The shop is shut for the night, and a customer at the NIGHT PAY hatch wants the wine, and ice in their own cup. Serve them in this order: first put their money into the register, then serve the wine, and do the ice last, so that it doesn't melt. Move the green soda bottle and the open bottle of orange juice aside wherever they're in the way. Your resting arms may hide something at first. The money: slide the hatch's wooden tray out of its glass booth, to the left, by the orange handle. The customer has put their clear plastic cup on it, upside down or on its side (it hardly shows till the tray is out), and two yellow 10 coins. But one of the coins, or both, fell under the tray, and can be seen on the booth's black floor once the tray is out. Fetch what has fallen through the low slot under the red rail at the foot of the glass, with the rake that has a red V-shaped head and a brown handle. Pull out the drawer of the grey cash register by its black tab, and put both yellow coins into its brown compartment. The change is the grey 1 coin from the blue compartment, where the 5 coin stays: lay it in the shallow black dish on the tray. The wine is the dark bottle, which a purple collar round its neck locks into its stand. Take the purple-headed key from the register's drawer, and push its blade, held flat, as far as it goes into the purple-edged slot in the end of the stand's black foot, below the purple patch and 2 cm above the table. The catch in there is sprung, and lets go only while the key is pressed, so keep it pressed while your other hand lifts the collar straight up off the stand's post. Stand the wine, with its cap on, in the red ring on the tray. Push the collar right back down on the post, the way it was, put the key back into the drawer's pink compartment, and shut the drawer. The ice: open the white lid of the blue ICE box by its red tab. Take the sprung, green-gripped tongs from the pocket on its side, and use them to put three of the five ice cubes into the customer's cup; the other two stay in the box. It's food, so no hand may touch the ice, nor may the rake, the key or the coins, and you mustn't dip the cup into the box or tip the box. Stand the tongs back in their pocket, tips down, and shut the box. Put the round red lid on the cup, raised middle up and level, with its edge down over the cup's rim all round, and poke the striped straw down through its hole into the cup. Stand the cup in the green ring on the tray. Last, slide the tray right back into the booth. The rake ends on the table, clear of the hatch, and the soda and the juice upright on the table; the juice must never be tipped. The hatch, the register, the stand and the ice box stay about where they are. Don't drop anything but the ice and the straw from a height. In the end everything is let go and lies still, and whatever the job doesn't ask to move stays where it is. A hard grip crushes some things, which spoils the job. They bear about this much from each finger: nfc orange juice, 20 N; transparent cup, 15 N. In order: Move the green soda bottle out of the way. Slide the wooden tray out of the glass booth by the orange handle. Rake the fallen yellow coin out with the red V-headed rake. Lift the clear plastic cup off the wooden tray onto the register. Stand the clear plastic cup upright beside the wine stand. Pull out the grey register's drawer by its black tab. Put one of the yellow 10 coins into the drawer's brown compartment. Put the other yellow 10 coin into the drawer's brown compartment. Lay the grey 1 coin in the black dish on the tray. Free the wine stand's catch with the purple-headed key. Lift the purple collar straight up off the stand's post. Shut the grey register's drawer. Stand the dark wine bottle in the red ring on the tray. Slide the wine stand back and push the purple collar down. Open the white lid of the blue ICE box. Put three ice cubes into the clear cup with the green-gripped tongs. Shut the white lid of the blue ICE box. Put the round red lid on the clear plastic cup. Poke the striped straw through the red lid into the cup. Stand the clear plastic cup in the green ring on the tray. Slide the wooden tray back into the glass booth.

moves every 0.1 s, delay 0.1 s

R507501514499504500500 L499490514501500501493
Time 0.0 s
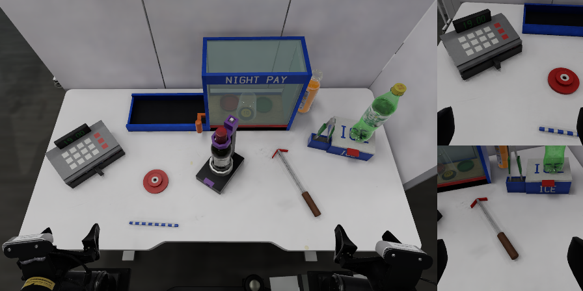C562 R579657277502549587598514489100 L421663279492556582600500509099

R514502529498508500500 L497480528502501503493
R523504550497510499493 L499471546503502504486
R530505564497511499493 L501465557505503505489
R533505571499509497493 L503470552505504504491
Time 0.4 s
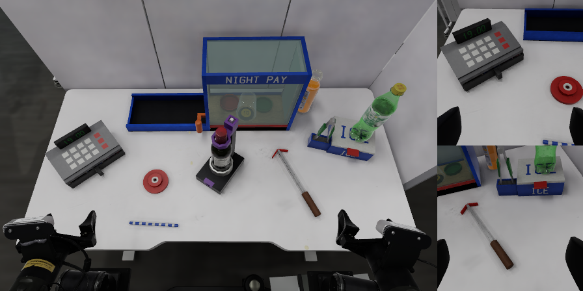C562 R583658287508553585597514481095 L420658288492556582600503508086

R536505573501508496500 L504477543505504503495
R537504574504506495493 L507483541504505503491
R536503574507505494495 L510484546504505504492
R536500575510505492500 L519487560505509504486
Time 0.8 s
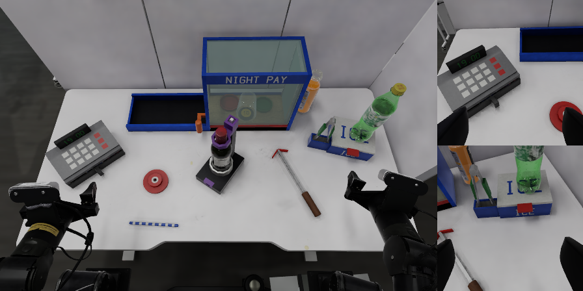C562 R595662310517554582596511473086 L422652303493554584600506504074

R536497575512505491500 L526488571506511503489
R535496573514504490500 L535496576506514503484
R535496570515504489500 L542503576505515502488
R529495558514503489500 L549513570504517500487
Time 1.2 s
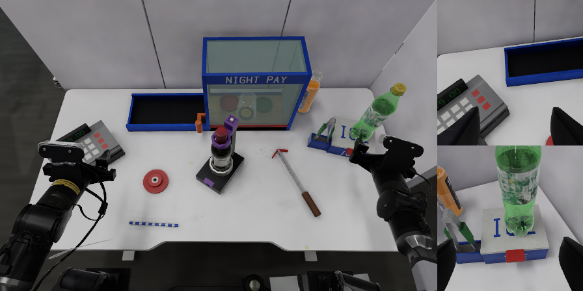C562 R606665335525545586595506469085 L431652325501552586599511492054

R524494547512503490500 L554519565503518499492
R515494527508502493500 L557528558503518497500
R509495513505501496500 L559532553503519497500
R505495505503501498500 L560538546502518496500
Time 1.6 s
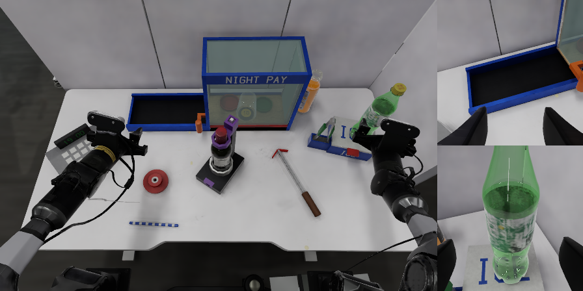C562 R613665348530534589595501468085 L447662346518552583596510473045

R504496503 L561543541502518495500
R503496503 L560546532501518494500
R503496503 L559548525501518493500
R502497502 L550541515500515493500
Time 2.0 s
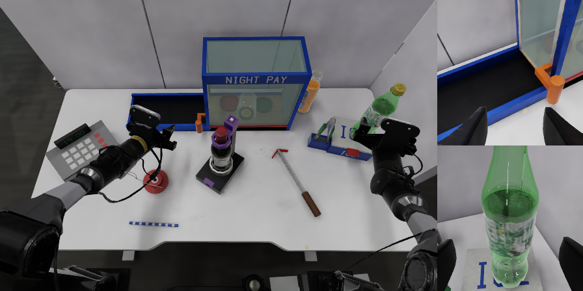C562 R613665349531533589595500468085 L466679358536552577589506454045

R502498501 L542534509500512494500
L526517505501507495500
L515505503501504497500
L507497503502502498500
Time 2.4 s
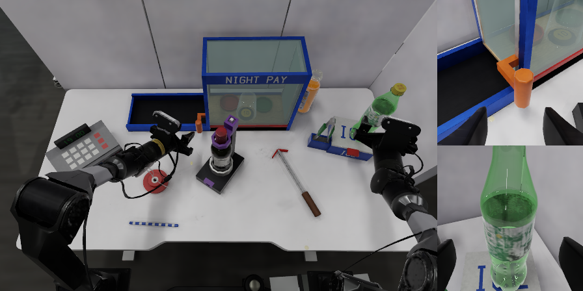C562 R614664349531532590594500467085 L478692360548552571583501444045

L505496503
L505497502
L504497502
L503497502
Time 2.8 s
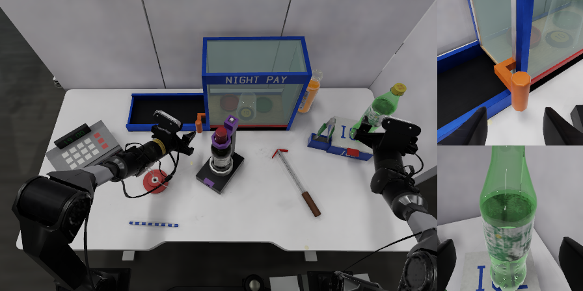C562 R614664349531532590594500467085 L478691360549551571582501443045

L502498501
hold
hold
hold
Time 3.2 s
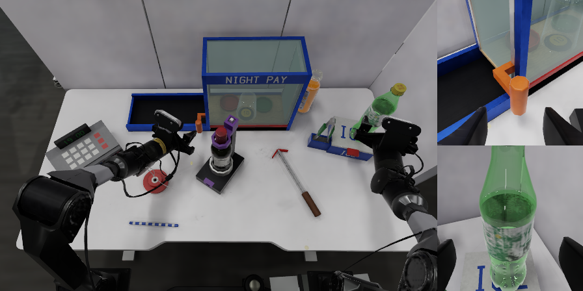C562 R614664349531532590594500467085 L479690361550550571582501442045

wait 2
R503502511501500501500 L507506506499499499500
R506503522 L514512512
R509505532 L517515519
R511506537 L516516522
R510506533 L512513521
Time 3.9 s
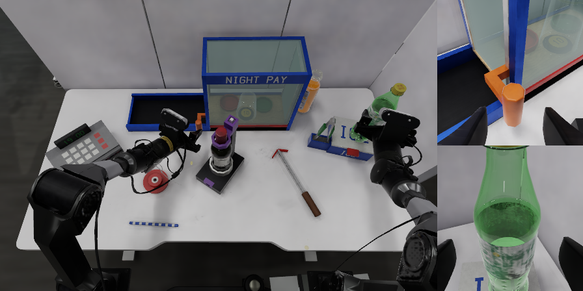C562 R616666357532532589594501466085 L484694365550550571582499443045

R508505528 L509511518
R504502516 L504507510
R501501507 L501504504
R499500502 L499502501
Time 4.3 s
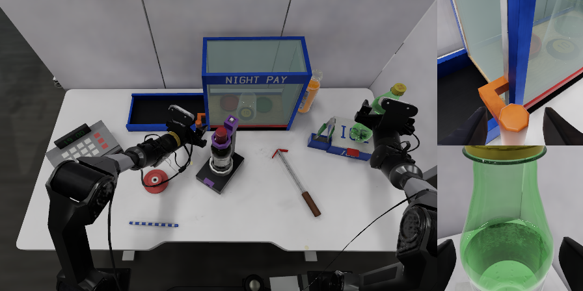C562 R619668365532531589594501466085 L488698370551549571582498443045

L498501501
L498502500
L498502500
R498500500500499500495 L498502500499500500495
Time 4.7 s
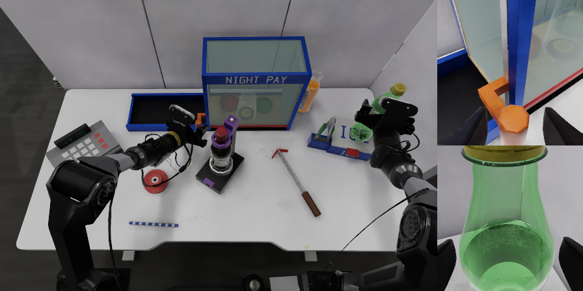C562 R620668365532531590594501466085 L488698370550549571582499443045

R499500500500500500495 L499501500499500500495
R499500500500500500492 L499500500500500500492
R500500500500500500492 L499500501500500500492
R499500500500500501492 L499500501500500500492
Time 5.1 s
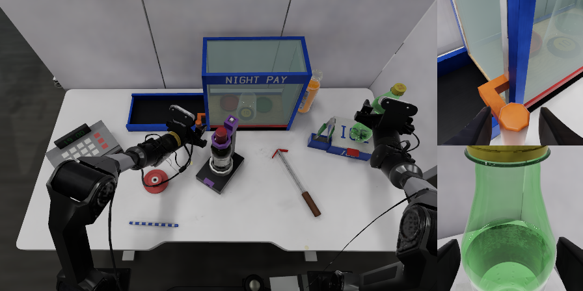C562 R619668366531531590594501467076 L488698370550550571582499443036

R500500500500500500492 L499500501500500500492
R500500500500500500492 L499500500500500500492
R500500500500500500492 L500500500500500500492
R500500500500500500492 L501500499500500500492
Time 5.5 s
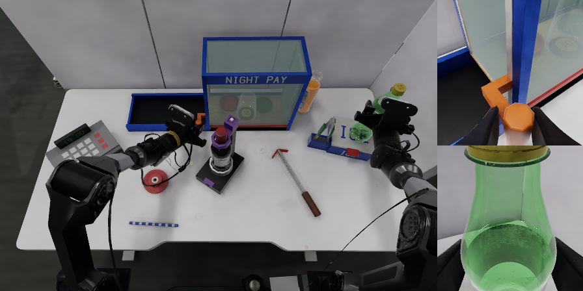C562 R619668366531531590594501467064 L487698370550550571582499443026

R500500500500500500492 L501500499500500500495
R499500500500500500492 L501500499500500500495
R500500500500500500492 L501500499500500500506
R500500500500500500492
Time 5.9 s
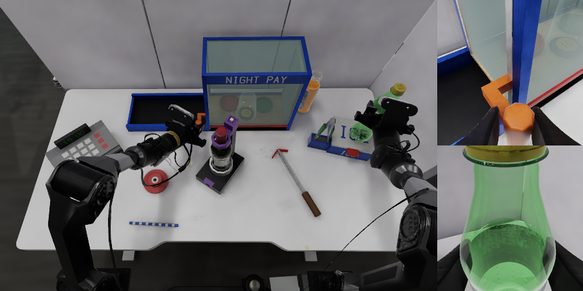C562 R619668366531531590594501467057 L487698370550550571582499443025

R500500500500500500493
R499500500500500500495
R500500500500500500495
R500486499500500500506 L501500499500500500519
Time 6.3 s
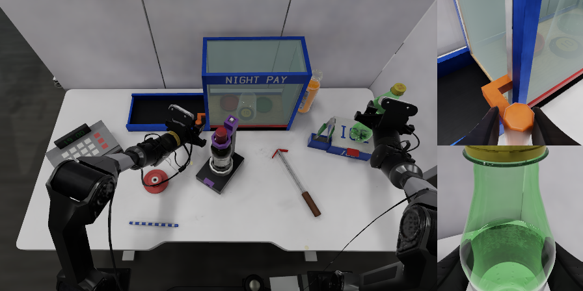C562 R619668366531531590594501467056 L487698370549550571582499443025

R500472498 L501500499500500500519
R507467480 L500500500500500500511
R514461464503502499500 L498500501
R523462448506504498500 L493496495
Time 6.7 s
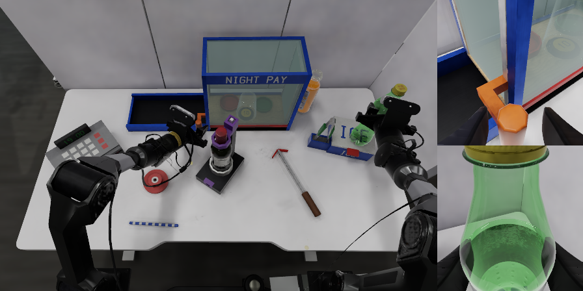C562 R620667362530538587594502467056 L488698370550550571582499443043

R527466441507506497500 L490493489
R527479437507506497500 L486488483
R525490437507505496500 L484482480
R523502440507504496500 L484481481
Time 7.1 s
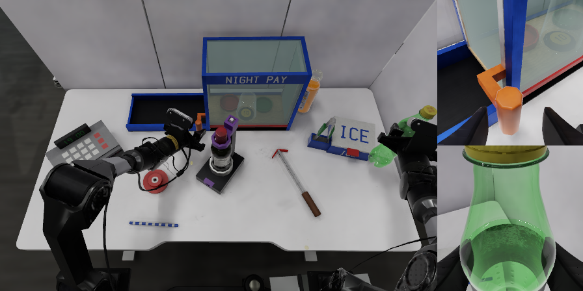C562 R629665340538540584591502459056 L485697365549551570582499443044

R520507444508502496500 L485482482
R517511451508501496500 L491487489
R515513456508500495500 L495492496
R509513475508499495500 L498494500
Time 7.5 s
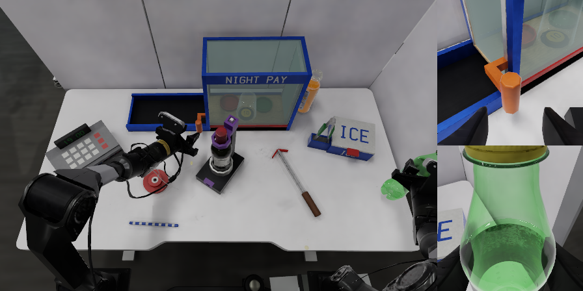C562 R637674318543540581588502452056 L481693360549551570582499443044

R504516490507498495500 L498495501
R501511501507497495500 L498495501
R502504504507499495500 L498496501
R503500502505500497500 L499496500
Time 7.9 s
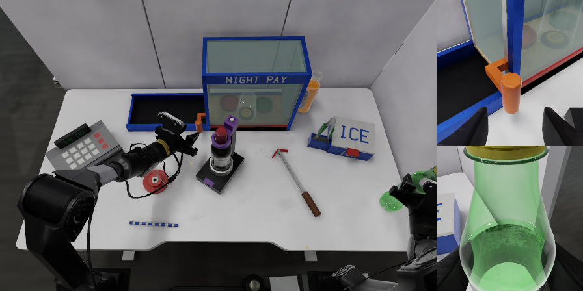C562 R638682314543535583589502454056 L481692360550551571582499443044

R501500500503501498500 L499498500
hold
hold
hold
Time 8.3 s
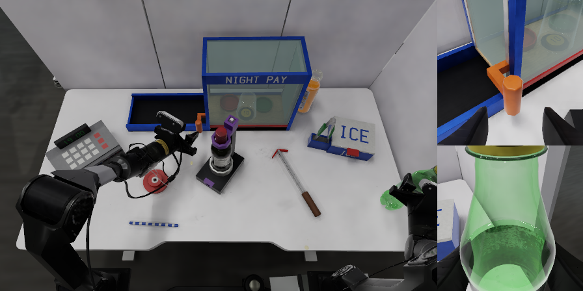C562 R638682314544532584589502454056 L481691360550550571582499443044

hold
hold
hold
hold
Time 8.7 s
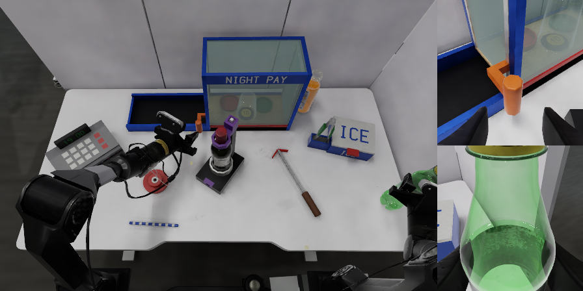C562 R638682314544531584588501453056 L481691360550550571582499443044

hold
R500500500499500500529 L504505508
R500500500499500500529 L509509516
R500500500500500500517 L513513522
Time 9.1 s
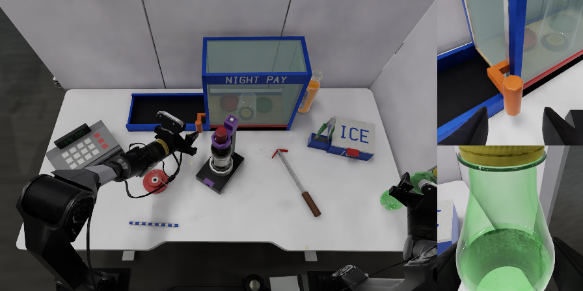C562 R638682314544531584588501453075 L481692361550550571582499443044

L515516524
L514515521
L514513518
R494497488 L510509511
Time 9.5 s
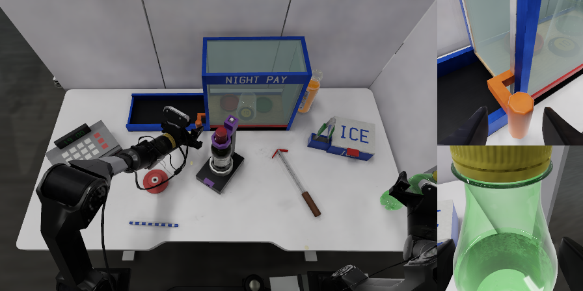C562 R638682314544531584588501453084 L485696368550549571582498443044

R488495476 L506506506
R477495466497499499500 L503505502
R467496464495498498500 L502504501
R457507477488496493495 L502504501
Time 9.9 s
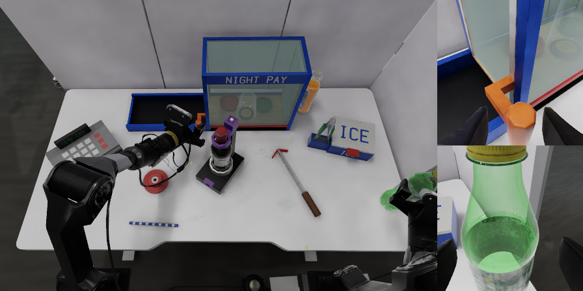C562 R635679306546531583588499452084 L486697370550549571582498443044

R451518489481494489495 L502504501
R451525497478491487492 L502504501499500501495
R454526499478489488492 L502502500500500501495
R454527500477485493492 L501501500500500500492
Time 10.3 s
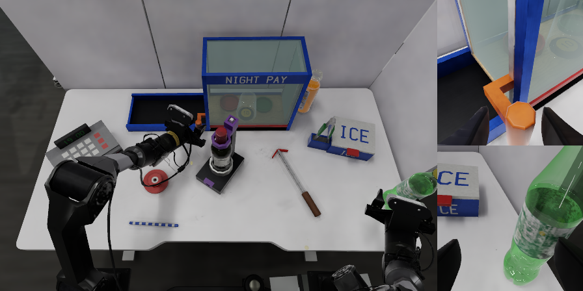C562 R618683303542541581591479463075 L486698370550550571582499443041

R452529500476482496492 L500500500500500500492
R449530500473480501492 L500500500500500500492
R447528501471478503492 L500500500500500500492
R450525502469479505492 L500500500500500500492
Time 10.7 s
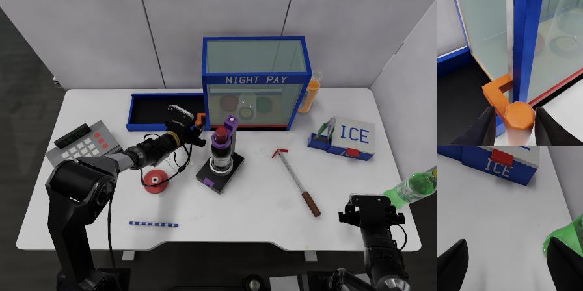C562 R601693304525562575595469493063 L487698370549550571582499443030

R452524502468480505492 L500500500500500500492
R454524501466482506492 L500500500500500500492
R455524499464483508492 L499500501500500500495
R459521498467487510494 L499500501500500500495
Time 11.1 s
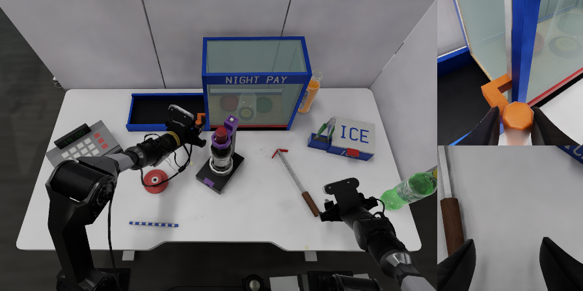C562 R585700306505585552595479525051 L487698370550550571582499443025

R463518497470490511500 L499500501500500500506
R477511497481494508500
R488506497489497504500
R496503497495498501500
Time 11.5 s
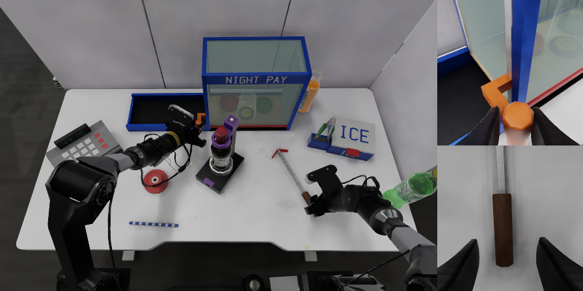C562 R575705307491596525593499537047 L487698370550550571582499443025

R498502497
R499501498
R500501498
hold
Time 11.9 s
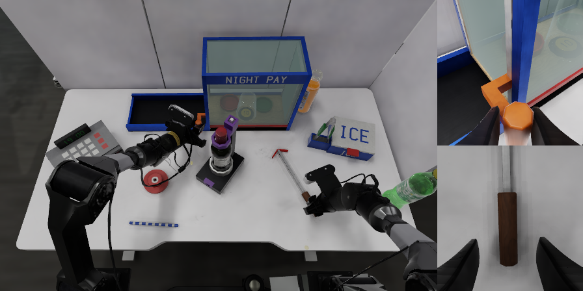C562 R574705306490597523592500538047 L487698370550550571582499443025

hold
hold
hold
hold
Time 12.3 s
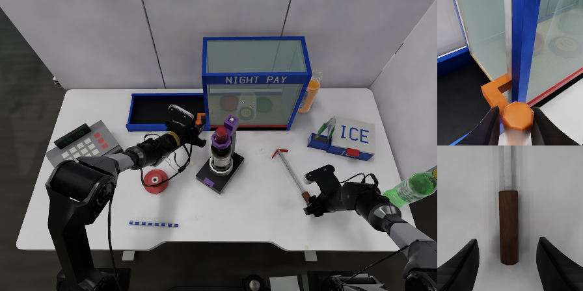C562 R574705306490597522592501539047 L487698370550550571582499443025

R501510500
R501521499
R501527500
R501529499
R501524500
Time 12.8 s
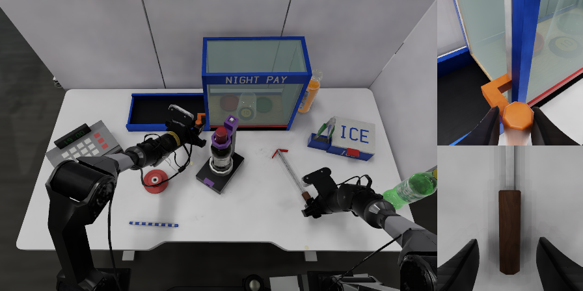C562 R574712306490597521591501540047 L487698370550550571582499443025

R501521500
R502513500
R502507499
R502503499
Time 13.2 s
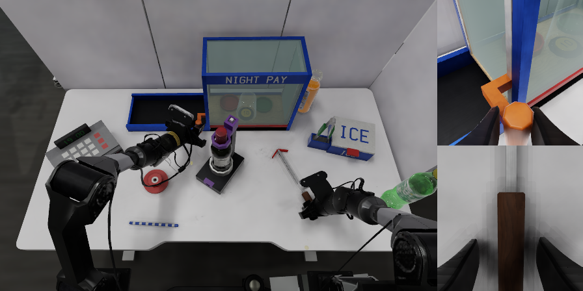C562 R574717306490597521591501541047 L487698370550550571582499443025

R502502498
R502502497
R502502497
R501501498
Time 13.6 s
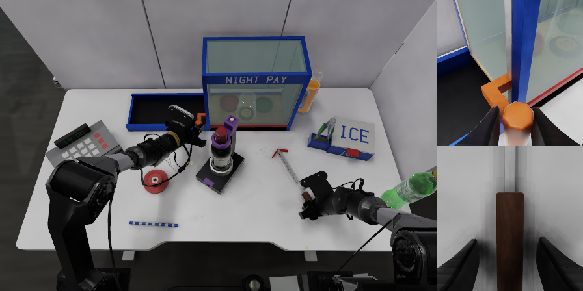C562 R574718306490597521592501540047 L487698370550550571582499443025

hold
R500500500500500500462
R500500500500500500462
R500500500500500500478
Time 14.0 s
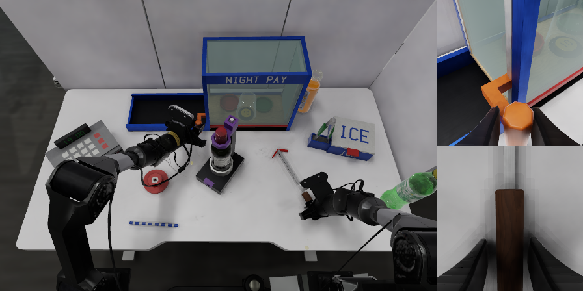C562 R574718306490597522592501540026 L487698370550550571582499443025

R500500500500500500490
R500500500500500500490
R500500500500500500490
L501499500500500500520
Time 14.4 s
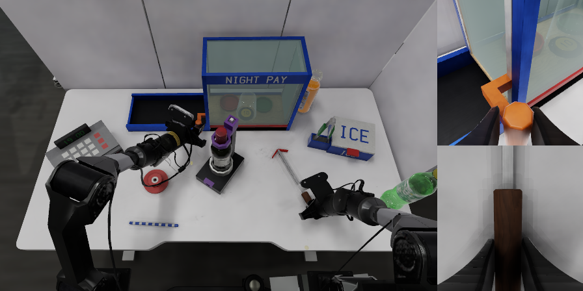C562 R574718306490597522592501540020 L487698370550550571582499443025

L501499500500500500520
L500500500500500500511
hold
L495497493
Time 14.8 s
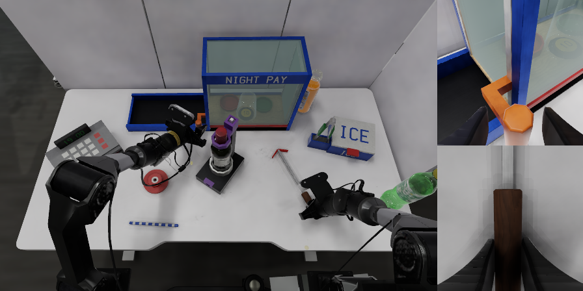C562 R574718306490597522592501540020 L487698370550550571582499443043

L492493487
L488488480
L485483477
L485482478
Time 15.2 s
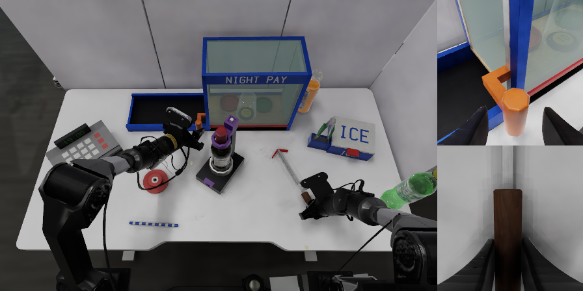C562 R574718306490597522592501540020 L484697366549551570582499443043

L487483479
L492487487
L496492493
L499495497
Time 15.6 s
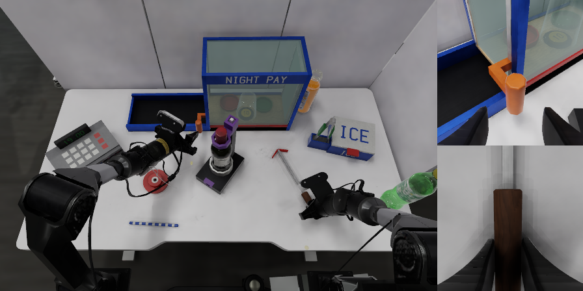C562 R574718306490597522592501540020 L480693361549551570582500443043

L500496497
L500496497
L500496497
L500496499
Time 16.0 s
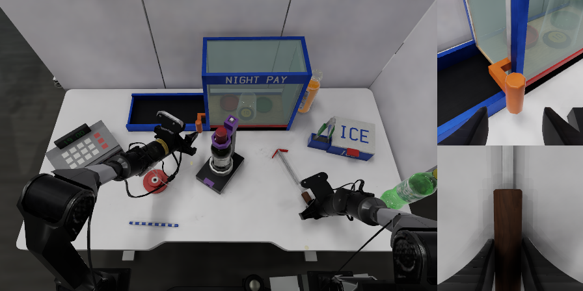C562 R574718306490597522592501540020 L480692360550551570582500443043

L500497500
hold
hold
hold
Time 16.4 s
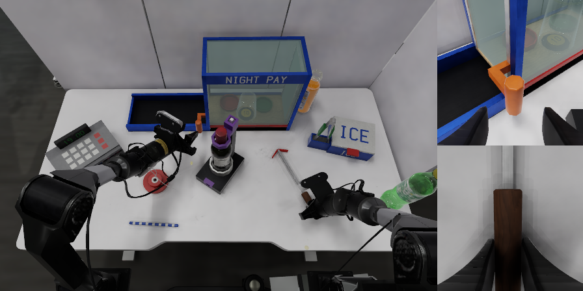C562 R574718306490597522592501540020 L480691360550550571582499443043

hold
L505505507
L510510515
L514514521
L516516524
L516515521
L515513518
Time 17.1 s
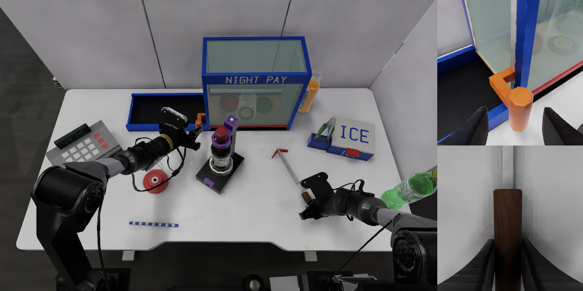C562 R574718306490597522592501540020 L483695367550549571582499443043

L510510510
L506507505
L503505502
L503504501
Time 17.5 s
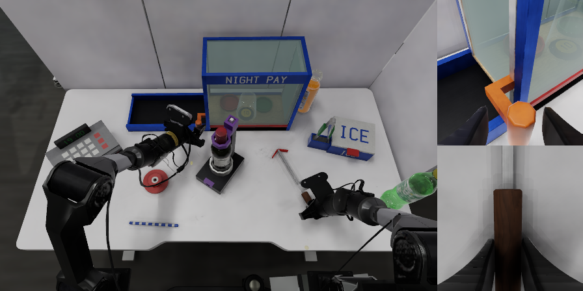C562 R574718306490597522592501540020 L486697370550549571582499443043

L502504501
L502505501
L502504501499500501495
L502502501500500500495
L501501500500500500492
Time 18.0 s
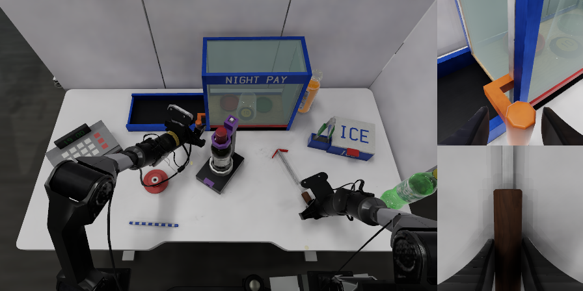C562 R574718306490597522592501540020 L486698370550550571582499443041

L500500500500500500492
L500499500500500500492
L500499500500500500492
L500499500500500500492
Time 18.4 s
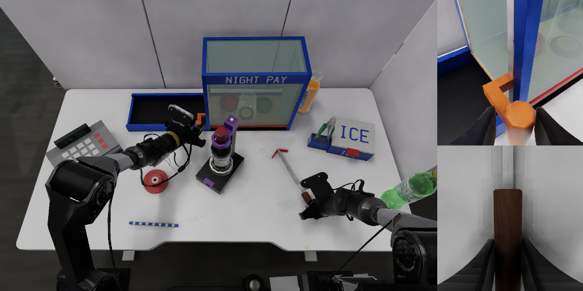C562 R574718306490597522592501540020 L486698370550550571582499443029

L500499500500500500492
L499500501500500500492
L499499501500500500495
L484500501500495500495
